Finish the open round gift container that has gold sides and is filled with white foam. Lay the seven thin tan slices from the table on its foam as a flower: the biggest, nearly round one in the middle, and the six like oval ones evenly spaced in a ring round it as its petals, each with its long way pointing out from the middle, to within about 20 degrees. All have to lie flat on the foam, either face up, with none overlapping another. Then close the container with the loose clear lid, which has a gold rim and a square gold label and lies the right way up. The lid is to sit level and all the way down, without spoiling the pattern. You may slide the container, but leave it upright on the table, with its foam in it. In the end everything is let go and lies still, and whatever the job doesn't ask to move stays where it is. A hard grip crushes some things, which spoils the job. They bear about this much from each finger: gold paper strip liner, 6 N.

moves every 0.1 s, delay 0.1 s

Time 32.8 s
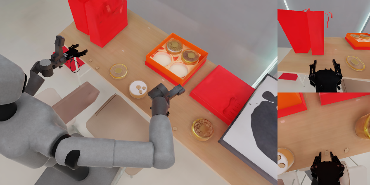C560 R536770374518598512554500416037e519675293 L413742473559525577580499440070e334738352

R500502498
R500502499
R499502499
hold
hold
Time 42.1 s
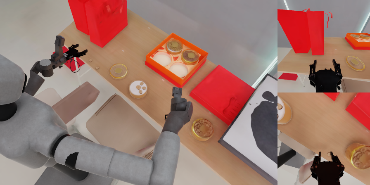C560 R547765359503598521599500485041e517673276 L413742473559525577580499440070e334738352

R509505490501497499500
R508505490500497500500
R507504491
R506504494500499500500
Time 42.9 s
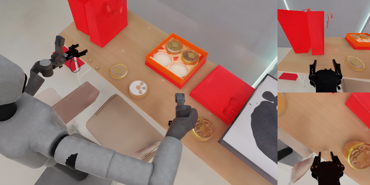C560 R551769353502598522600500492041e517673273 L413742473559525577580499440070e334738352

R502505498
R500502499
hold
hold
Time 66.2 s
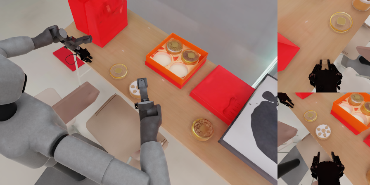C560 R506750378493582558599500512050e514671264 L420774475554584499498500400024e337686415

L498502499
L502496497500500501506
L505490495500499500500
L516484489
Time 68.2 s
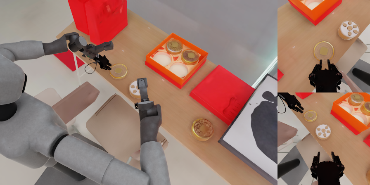C560 R506750378493582558599500512050e514671264 L457762450556583503506500400024e348690414

L536493477
L524494484
L523495487500499498500
L527496486
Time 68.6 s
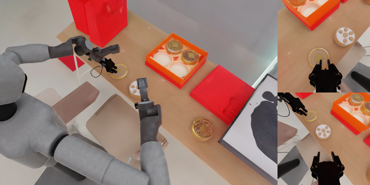C560 R506750378493582558599500512050e514671264 L466761443556583504507500400024e354693413

L534495477499499498500
L523496486
L522497487
L527497485501498499500
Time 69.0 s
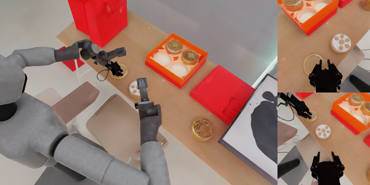C560 R506750378493582558599500512050e514671264 L476761437557582505509500400024e362695410

L534496477
L522497485500499498500
L520498489
L521499489500498499500
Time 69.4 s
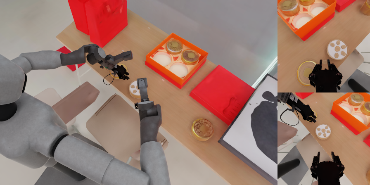C560 R506750378493582558599500512050e514671264 L486760431558581507511501401024e370697407

L524498484
L519499488
L511498495500499499500
L510499496
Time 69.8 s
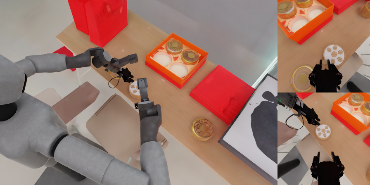C560 R506750378493582558599500512050e514671264 L493761425558581507512500401024e376698403

L510500496
L511499494500499498500e507495498
L508499497e505495500
L507498500
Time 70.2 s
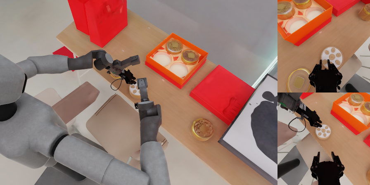C560 R506750378493582558599500512050e514671264 L496762423559580507513499401024e379698402

L507497499
L507499498
L506500500
L504500500
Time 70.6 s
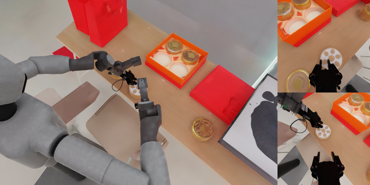C560 R506750378493582558599500512050e514671264 L498762422559580508513500401024e380697401

L503499500
L502498501
L502498501
L502498501
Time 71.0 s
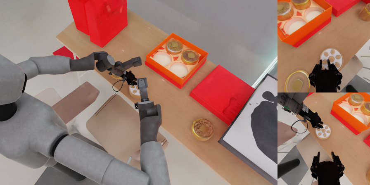C560 R506750378493582558599500512050e514671264 L498763422559580508513500401024e381697401

L502497501
L502498500
L501498501
L501498501
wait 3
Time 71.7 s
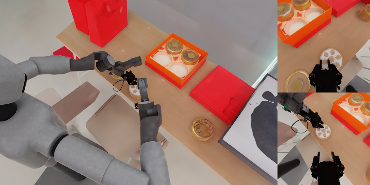C560 R506750378493582558599500512050e514671264 L499762422559580508513500401024e381697400

hold
L499500500
L499501500
hold
L499502500
L499502500
L499502500
L499502500500499500514
L499502500500499500510
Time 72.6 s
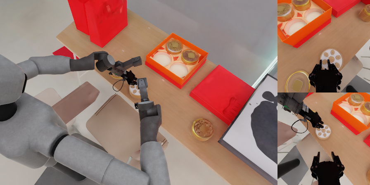C560 R506750378493582558599500512050e514671264 L499762422560580508514500401025e381697401

L500501499499500500506
hold
hold
hold
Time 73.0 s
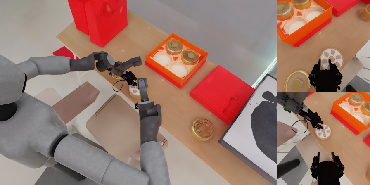C560 R506750378493582558599500512050e514671264 L498763422559580508514500401034e381697401

L501497500
L500496499
R498501509 L494491502
R496502518 L488487507500500501500
R493501530 L478489515500500502500e482489516
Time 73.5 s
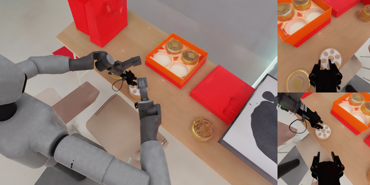C560 R506750380494582557599500512050e515672266 L497761422559580508514500401034e379697402

R492501536500500500500 L472492518500500503500e477489518
R492500533 L472496520501500503500
R492500534500499500494 L472499517500500502508
R493501536500499500494 L470501517500500502508
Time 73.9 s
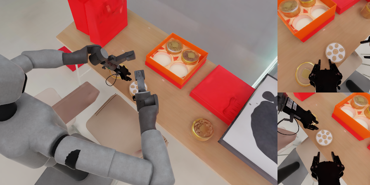C560 R503751392494582556599500512049e517678277 L487758429557582508514500401035e371694407

R491501539500500500495 L466502520500500503506
R494501527 L477501513
R493501527 L477503513500500502505
R494502532 L473504514500501503500e481490509
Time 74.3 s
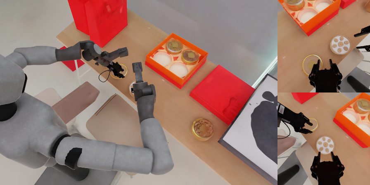C560 R500753404494583556599500512045e517683290 L477759434555584507513500401042e363692411

R490502538 L466505521500500503500e477488509
R493501527e495512525 L477503515
R494502526500500500493e493511525 L478505513500500502500
R493505531499500501493 L476506513500501503500
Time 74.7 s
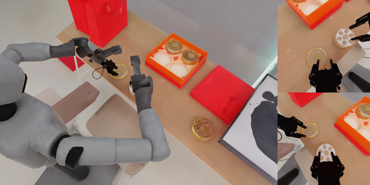C560 R498753416494582556599499512044e516686301 L466760440552585507513500401046e355689414

R490506537499499501495 L470507519500500503500
R494502526 L480504513
R494503525500500499495 L483505510500500502500
R493506531500500499495 L484507508
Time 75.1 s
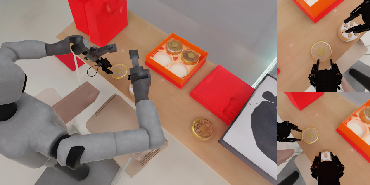C560 R495756427493583555599500512038e512689313 L458763445549587506513500401046e350687415

R490507537 L481509512500500502500
R494504526 L486507508
R494505525 L492505505
R494507529 L495505504500500501500
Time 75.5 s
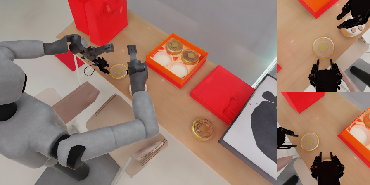C560 R493758438493583555599500512034e507690324 L452765448548588506512500401046e348687415

R492508530499500500500 L495506503
R495505522 L496505502
R497505518 L498502500
R497507515 L498502500
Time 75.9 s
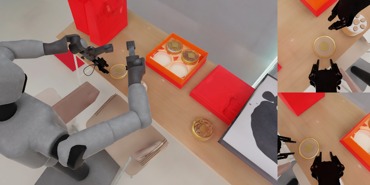C560 R490761448493584555599500512034e501690334 L451766449547588506512500401046e347687415

R497507513 L498502500
R498505511 L499502500
R498504509 L499502500
R498503508
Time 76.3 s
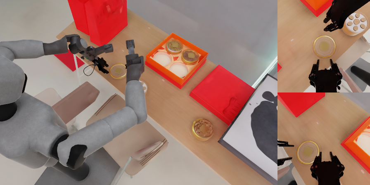C560 R489764452493584555599500512034e496691338 L451767449547588506512500401046e347687415

R498504506
R499505504
R500506503
R499505502
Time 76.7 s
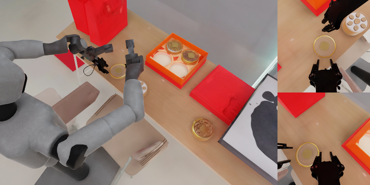C560 R489766455494583555599500512034e494691340 L451767449547588506512500401046e347687415

R499504500 Le502495501
R499502500 Le502495501
L500498502
L501498501
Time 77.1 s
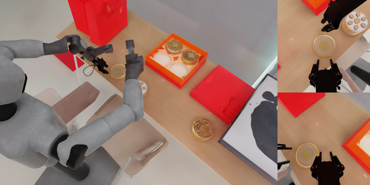C560 R489767455494583555599500512034e493691341 L450767449547588506512500401046e347686416

hold
hold
hold
hold
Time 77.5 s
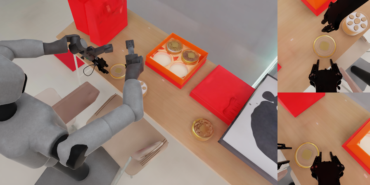C560 R489767455494583555599500512034e493691341 L451767449547588506512500401046e348686416

hold
R499504500 L501504499
R498508500 L502508498
R498514500 L501514497
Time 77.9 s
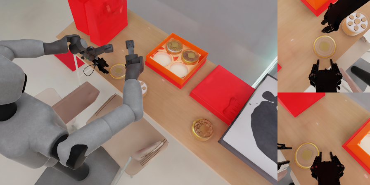C560 R489768455494583555599500512034e493691341 L451767449547588506512500401046e348686415

R499517500 L500519498
R499514499 L500516499
R499509498 L500511499
R497503499 L502505499
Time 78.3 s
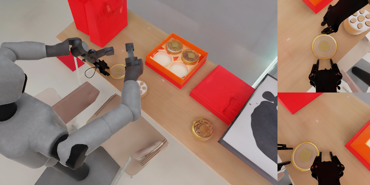C560 R488773455494583555599500512034e491693342 L452772449547588506512500401046e350688415

R496501499 L503503499
R495500500 L503502499
R495499500 L503502500
R496500499 L502501500
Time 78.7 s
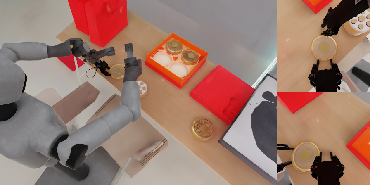C560 R487774455494583555599499512034e491694342 L453773449547588506512500401046e351688415

R496500499
R496496500 L501496499
R496492500 L501492499
R499480498 L503480497
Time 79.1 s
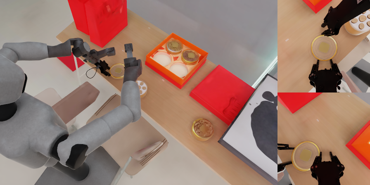C560 R487773454495584554599499512034e491694341 L453773449546588506512500401046e352688415

R501469497 L506470496
R505466494 L511467493
R508469491 L513470490
R504482494 L509482493
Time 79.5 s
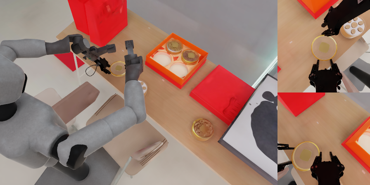C560 R489764452494584554599499512034e496691338 L455764447546589506513500401046e351685416

R500492499 L505492497
R496497501 L501498499
R496497501
R496498501
